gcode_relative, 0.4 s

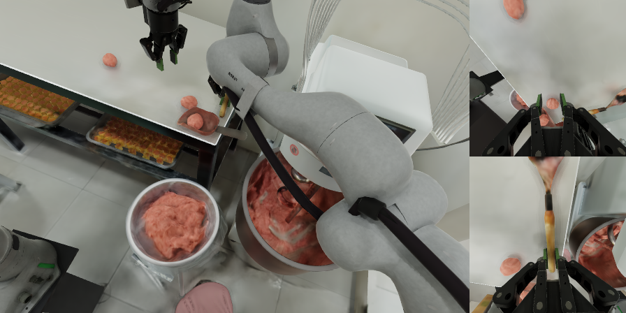R 580 90 834, 11 7 -99, 6 -100 -7, 19. L 579 283 917, 0 0 -100, 86 -50 0, 44. Camera -14 7 1423, 56 0 -83, 24 -96 16

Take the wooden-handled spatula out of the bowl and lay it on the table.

T1 G91 G1 X-9.2 Y-2.3 Z20.0 A-0.5 B-1.6 C2.7 S49.9
T2 G91 G1 X0.0 Y0.0 Z0.0 A0.0 B0.0 C0.0 S43.8
